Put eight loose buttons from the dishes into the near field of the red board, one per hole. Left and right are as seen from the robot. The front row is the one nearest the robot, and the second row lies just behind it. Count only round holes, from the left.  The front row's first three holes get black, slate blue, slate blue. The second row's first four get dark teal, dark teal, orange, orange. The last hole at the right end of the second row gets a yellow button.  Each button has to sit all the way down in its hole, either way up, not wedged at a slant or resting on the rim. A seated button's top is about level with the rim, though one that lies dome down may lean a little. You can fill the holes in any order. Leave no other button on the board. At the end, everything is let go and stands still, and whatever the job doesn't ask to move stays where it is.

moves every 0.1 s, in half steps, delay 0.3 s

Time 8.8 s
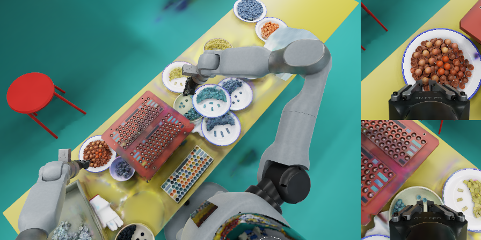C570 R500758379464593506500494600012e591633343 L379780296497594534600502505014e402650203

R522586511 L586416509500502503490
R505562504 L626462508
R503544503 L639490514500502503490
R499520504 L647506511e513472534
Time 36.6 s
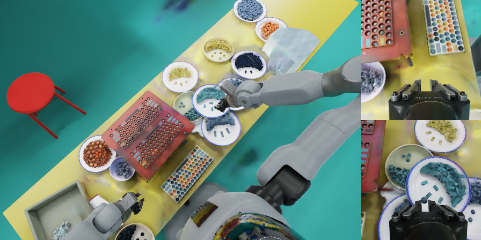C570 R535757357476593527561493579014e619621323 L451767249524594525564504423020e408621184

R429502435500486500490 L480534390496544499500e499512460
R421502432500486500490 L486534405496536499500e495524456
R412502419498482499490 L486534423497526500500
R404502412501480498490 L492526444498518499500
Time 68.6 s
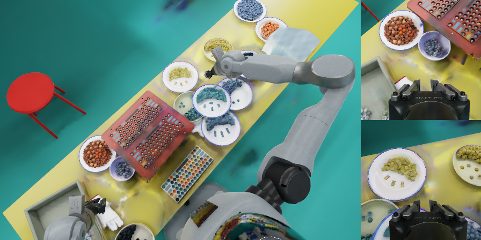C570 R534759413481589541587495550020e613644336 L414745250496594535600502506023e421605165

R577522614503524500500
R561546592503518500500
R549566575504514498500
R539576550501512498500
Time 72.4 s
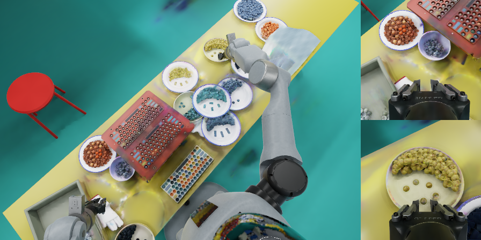C570 R559788458493588548597496522024e577667349 L414745250496594535600502506023e421605165

hold
R502500501502500501484
R500500500502500501484
R501502498500500500489
R503500500500500500494
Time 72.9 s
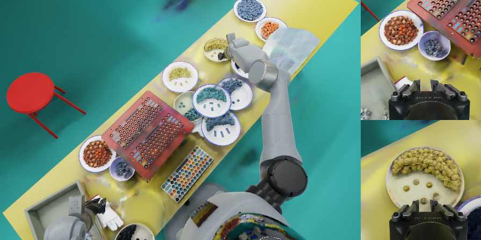C570 R559788458492587548597496522020e577667349 L414745250496594535600502506023e421605165

R503500500500500500494
R502500501500500500495
hold
hold
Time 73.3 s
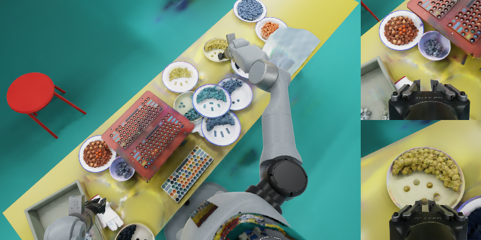C570 R559788458492587548597496522014e577667349 L414745250496594535600502506023e421605165

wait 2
R498476496
R495450491
R487410487
R483386480502498501490
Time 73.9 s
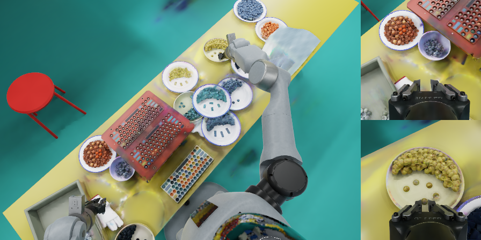C570 R559787458493588548597496522014e578665348 L414745250496594535600502506023e421605165

R471380460500494503490
R462388442499490502490
R442432410499484502490
R429470389500480503490
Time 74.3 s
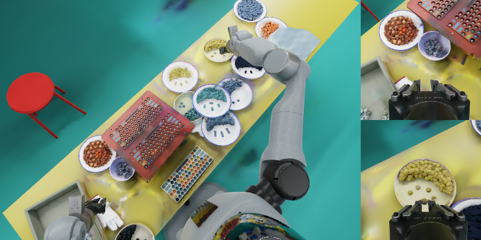C570 R558769455493587549597495523014e587650347 L414745250496594535600502506023e421605165

R425500368497478500490
R426502370497476500490e539474475
R424500372499476502490
R430500374500478500490
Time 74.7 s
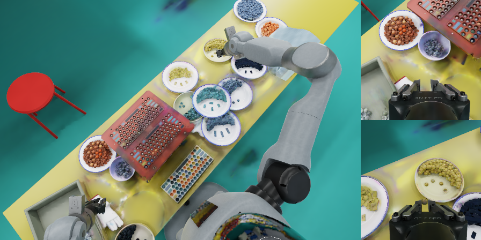C570 R548757438489587548594494533014e601636340 L414745250496594535600502506023e421605165

R429502373500478500490
R426502373500476500490
R429502373498476499490
R432502373500478497490
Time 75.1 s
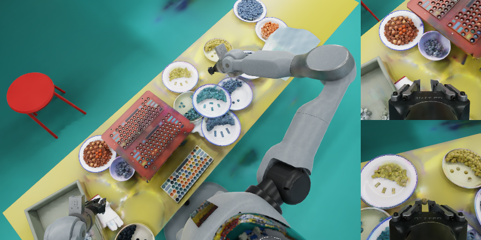C570 R532757410481587546587493549014e607632336 L414745250496594535600502506023e421605165

R429500376501476498490e493504505
R428500375500476500490e487506510
R430502374500478500490
R430502371501476498490
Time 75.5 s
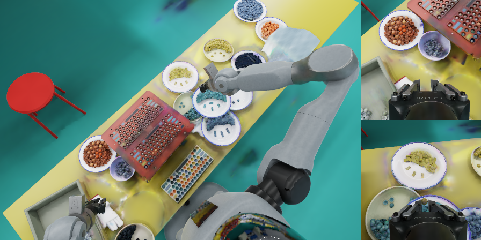C570 R520758389477587543579491561014e607631336 L414745250496594535600502506023e421605165

R433502374498476499490
R438502381498478499490
R449506405501482498490e442506522
R457512417501486498490e446514520
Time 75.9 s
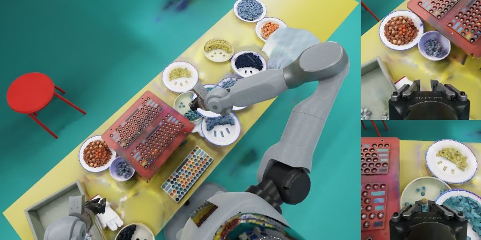C570 R505758361470587539567491573014e598631340 L414745250496594535600502506023e421605165

R469516443500490500490
R478518458498492499490
R491510482
R495502493
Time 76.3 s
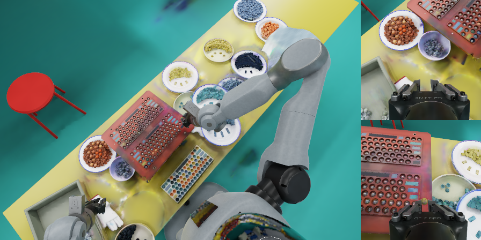C570 R497760347467587537561489579014e589631343 L414745250496594535600502506023e421605165

hold
hold
R498508499
R497516500
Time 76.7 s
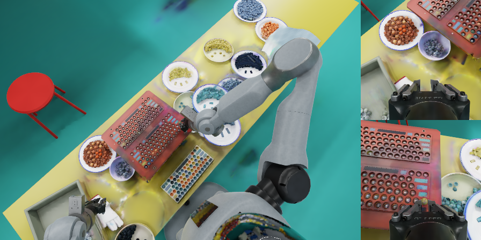C570 R495762343467587536558489580014e584633344 L414745250496594535600502506023e421605165

R499516502
R499512502
R497506500
hold
hold
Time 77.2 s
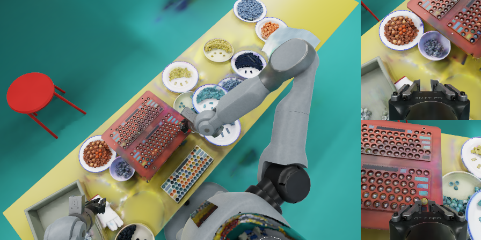C570 R495764343467587536559489580014e583634345 L414745250496594535600502506023e421605165

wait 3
R499498502502500501514
R499500502502500501507
hold
hold
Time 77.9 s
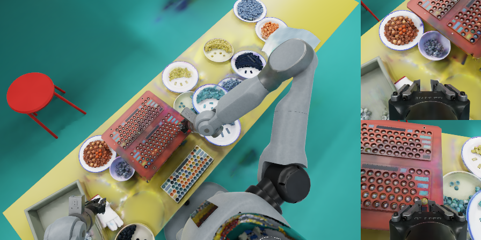C570 R495765343467587536559489580015e582634345 L414745250496594535600502506023e421605165

hold
hold
R503498505
R507498511
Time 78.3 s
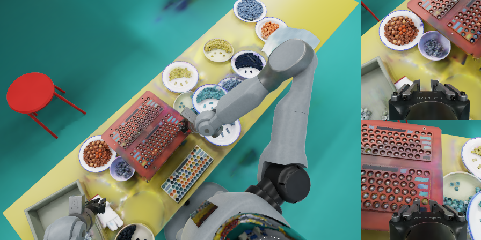C570 R494765343466587536559489580021e583634345 L414745250496594535600502506023e421605165

R507498511
R505500509
R499500502
R494500495
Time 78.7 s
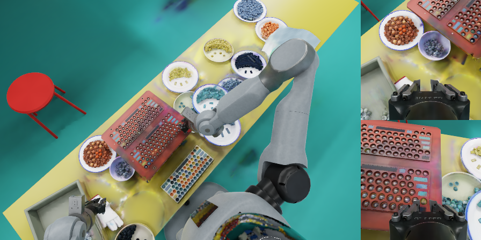C570 R495765344466587536558489580021e583634345 L414745250496594535600502506023e421605165

R495500493
R499498494
R506498502
R509498510
